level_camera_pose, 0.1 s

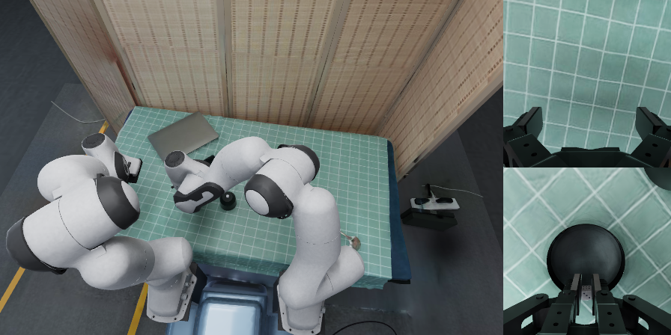R -240 1122 481, 0 100 -1, 58 -1 -81, 10. L -471 1038 496, 0 100 0, -7 0 -100, 85. Camera 1171, 2 87 49, 100 -2 0
R440781370500600499558499419010 L382759374500600500493500400085

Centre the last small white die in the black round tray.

R444781373500600499558500419000
